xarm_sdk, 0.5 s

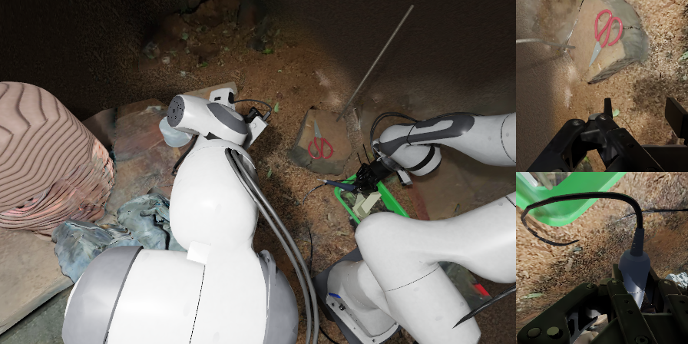R 250 -524 241, 3 55 -84, -78 54 32, 25. L 538 -256 473, 6 -64 -77, -6 77 -64, 55. Camera 116 -2 1186, 37 -23 -90, -52 -85 0
right.set_servo_cartesian([249.6, -523.9, 240.6, 158.9, 26.2, -134.5])
right.set_gripper_position(242)
left.set_servo_cartesian([538.3, -256.4, 473.2, -140.2, 0.3, -175.3])
left.set_gripper_position(531)

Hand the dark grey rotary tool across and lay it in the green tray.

right.set_servo_cartesian([199.9, -563.7, 210.9, 167.7, 28.3, -120.0])
right.set_gripper_position(0)
left.set_servo_cartesian([538.0, -256.2, 473.5, -140.2, 0.2, -175.3])
left.set_gripper_position(530)
